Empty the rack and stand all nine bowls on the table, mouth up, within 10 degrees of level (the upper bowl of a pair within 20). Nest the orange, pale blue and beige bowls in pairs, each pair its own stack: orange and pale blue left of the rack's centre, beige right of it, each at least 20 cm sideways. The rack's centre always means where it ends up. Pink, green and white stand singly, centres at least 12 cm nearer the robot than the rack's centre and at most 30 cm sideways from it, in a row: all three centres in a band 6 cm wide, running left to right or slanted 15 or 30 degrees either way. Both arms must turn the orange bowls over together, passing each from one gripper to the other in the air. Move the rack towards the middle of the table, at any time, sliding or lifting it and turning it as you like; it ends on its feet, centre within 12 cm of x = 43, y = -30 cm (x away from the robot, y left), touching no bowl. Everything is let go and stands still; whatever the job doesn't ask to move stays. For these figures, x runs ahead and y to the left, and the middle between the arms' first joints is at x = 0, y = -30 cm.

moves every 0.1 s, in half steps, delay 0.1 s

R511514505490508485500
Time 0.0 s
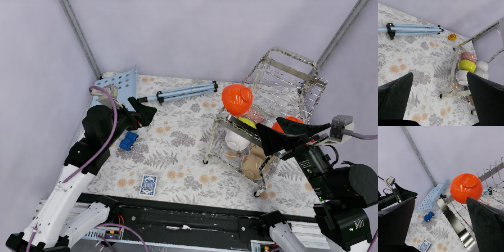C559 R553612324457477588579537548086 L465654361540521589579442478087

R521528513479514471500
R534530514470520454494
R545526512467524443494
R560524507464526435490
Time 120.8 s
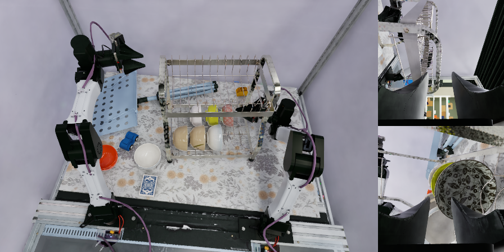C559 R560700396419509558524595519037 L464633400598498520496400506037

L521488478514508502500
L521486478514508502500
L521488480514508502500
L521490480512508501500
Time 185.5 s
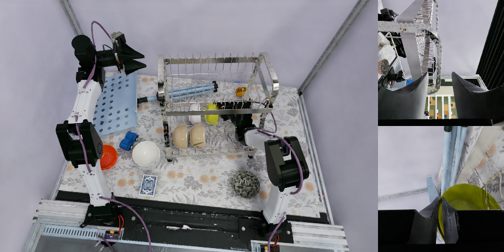C559 R537703409473529592513596474008 L465633400598497519497400504037

R506476497502506551493 L510488483508506501500
R504472497502504549493 L510486483508506501500
R508456499501504536493 L510490483506504501500
R514442502501506526493 L510492485506504501500
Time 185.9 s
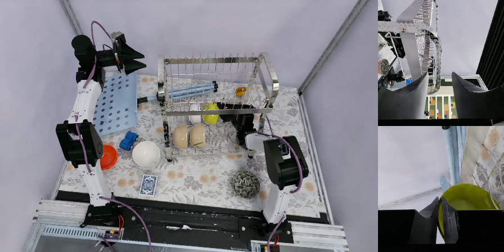C559 R538703408471524593491596472008 L465633400598497519497400503037

R519418506508510513493 L510492485506506501500
R527396509516514504493 L510492485506504501500
R527382507520514501493 L510492485506504501500
R530374506525514497493 L510494485504504502500
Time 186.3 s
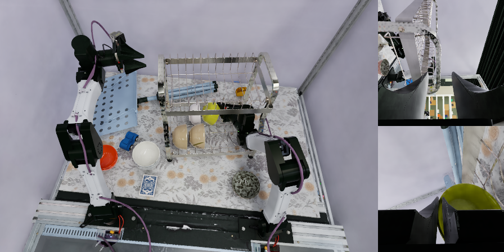C559 R539701407471525593485594470008 L465633400598497519497400502037

R518406504522510501493 L510494485504504502500
R508440503520504502493 L510494485504504502500
R503458504516504502493 L510490483508506501500
R503460504514504502493 L510486483508506501500
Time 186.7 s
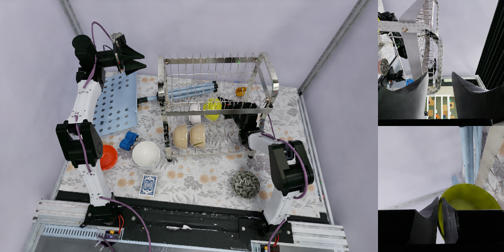C559 R540694407473520594484596475008 L465634400598498519497400504037

R505466505512504501493 L510486483510506501500
R508470503510504501493 L510488483508506501500
R508472503510504501493 L510490483506506501500
R506472503508504501493 L510490483506506501500
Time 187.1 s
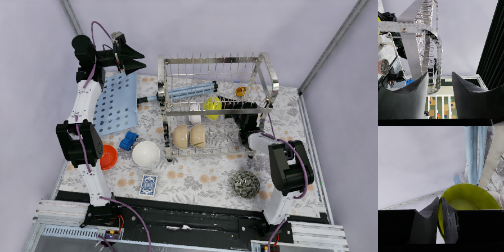C559 R540693407473518595484596477008 L465633400598497519497400503037

R506474503508504501493 L510492485506504501500
R506474503508504501493 L510494485506504503500
R506474503508504501493 L510494485504504502500
R506474503508504501493 L510494485504504502500
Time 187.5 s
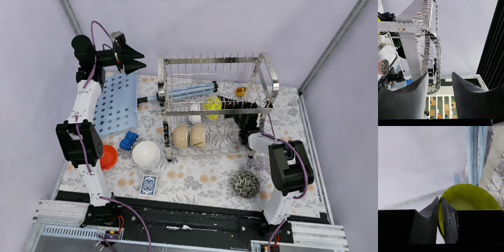C559 R540692407473518595484596477008 L465633400598497519497400503037

R506474503508504501493 L510490483506506501500
R506474503508504501493 L510486483508506501500
R506476503508504499493 L510486483510506501500
R504476502508502501493 L510488483508506501500
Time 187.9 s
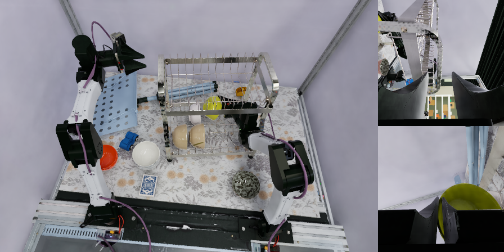C559 R540692408474517595484596478008 L465633400598497519497400503037

R504480500 L510490483506506501500
R502482500 L510490483506506501500
R500484500 L510492485506504501500
R500486500 L510492485506504501500
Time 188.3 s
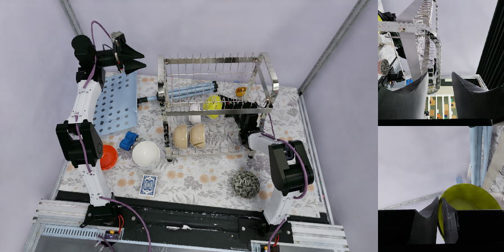C559 R540691408475515595483597480008 L465633400598497519497400502037

R500486500 L510494485504504502500
R500486500 L510494485504504502500
R500486500 L510494485504504500500
R502488500 L510488483508506501500
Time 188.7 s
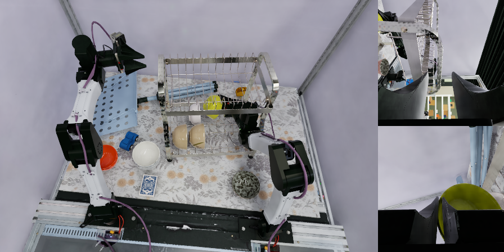C559 R540691408475515595483597480008 L465633400598498519497400504037

R502488500 L510486483508506501500
R500488500 L510490483508506501500
R500488500 L510492485506504501500
R500488500 L510492485506504501500
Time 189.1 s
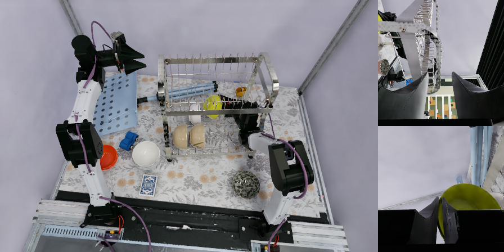C559 R540691408475515595483597480008 L465633400598497519497400503037

R502488500 L510494485504504500500
R502488500 L510494485504506502500
R506470501518508500493 L510494485504504500500
R512452501532514500493 L510494485504504500500
R517432496548522502493 L510492485506504501500
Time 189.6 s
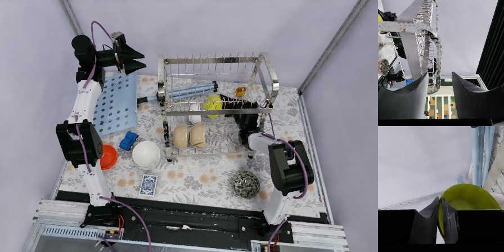C559 R541689408476512596483597483008 L465633400598497519497400503037

R523424493554526503493 L510492485506506501500
R509414477562530504493 L510494485506504503500
R500412466564532504493 L510494485504504502500
R470418438559534497493 L510494485504504502500
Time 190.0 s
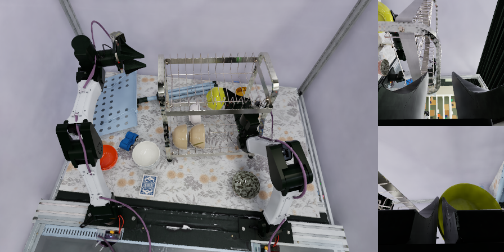C559 R543677407487486598480597511008 L465633400598497519497400503037

R444422414551534492493 L510490483506506501500
R422444396533530480493 L510486483508506501500
R412466386516528470493 L510486483510506501500
R416494381496526453493 L510488483508504501500
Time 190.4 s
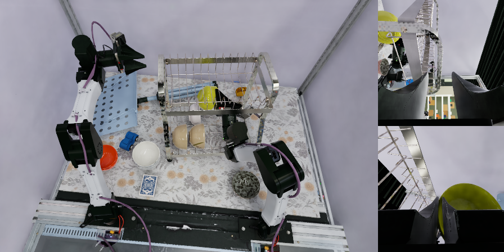C559 R531668394496465594486593534008 L465633400598497519497400503037

R422510379484526437493 L510490483508506501500
R429520376477524425493 L510490483506506501500
R433536377473524412493 L510490485506504501500
R440554388470520401493 L510492485506504501500
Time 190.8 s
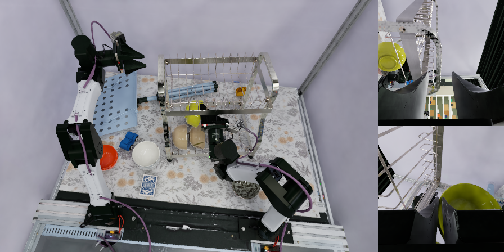C559 R514663369493468595512594532008 L465633400598497519497400502037

R446568398469518395493 L510494485504504500500
R452568419471514398493 L510494485504504500500
R454564432474512400493 L510494485504504502500
R455574440475508398493 L510494485504504502500
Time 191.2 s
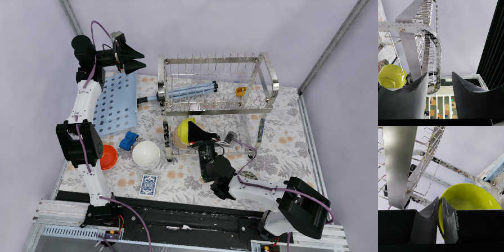C559 R505665354487479597543587524008 L465633400598497519497400502037

R455574444478506399493 L510494485504504500500
R456586446481502397493 L510488483506506501500
R458598446481500395493 L510488483508506501500
R462606449483500395493 L510490483508506501500
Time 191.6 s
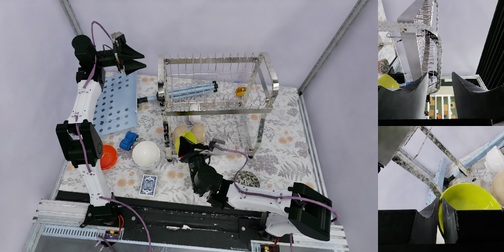C559 R497673343481494598574565518008 L465633400598497519497400503037

R462610449485498393493 L510492485506506501500
R466620449487498394493 L510492485506504501500
R472620448491496394493 L510494485504504502500
R478620451495496399493 L510496485504504502500
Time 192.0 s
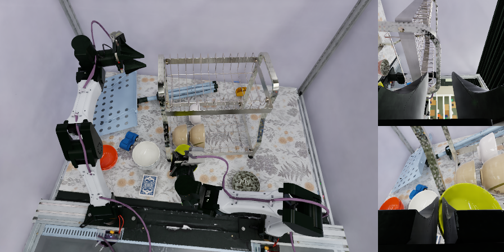C559 R489685335478508597593532519008 L465633400598497519497400502037

R482620453498494401493 L510494485504504502500
R485614460501496415493 L510490483506506501500
R490606467501496426493 L510486483508506501500
R501600478503500446493 L510486483510506501500
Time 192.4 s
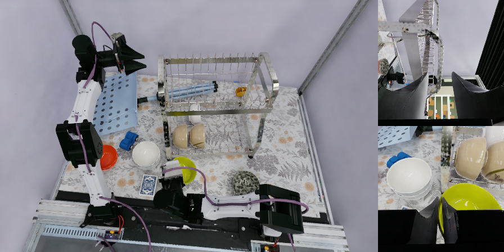C559 R483702327477519595597496524008 L465633400598498519497400504037

R510596487505502462493 L510488483508504501500
R515586496505504474493 L510490483506506501500
R518580500506504481493 L510490483506506501500
R524570501504504480493 L510490485506504501500
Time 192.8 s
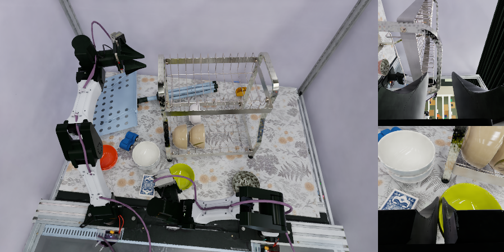C559 R482714324477522595595485527008 L465633400598497519497400503037

R524560501504504480493 L510492485506504501500
R520540502502504484493 L510494485504504502500
R516526504502504484493 L510494485504504502500
R518522504502504484493 L510494485506504501500
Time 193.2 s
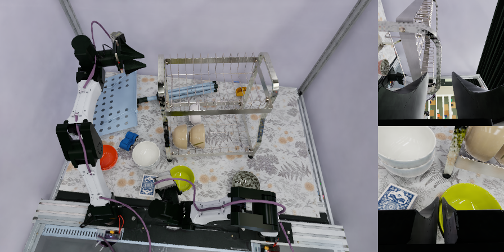C559 R482719324477522595595485527008 L465633400598497519497400503037

R518522502502504482493 L510488483508506501500
R518524502502504482493 L510486483508506501500
R518524500502504482493 L510490483506506501500
R518524502502504482493 L510492485506504501500
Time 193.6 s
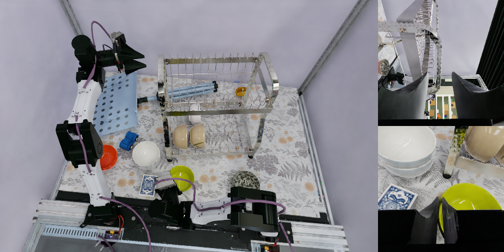C559 R482719324477522595595485527008 L465633400598497519497400503037

R518524500502504482493 L510492485506504501500
R518524502502504482493 L510494485506504501500
R518524502502504482493 L510494485506504501500
R518522502502504482493 L510494485504506500500
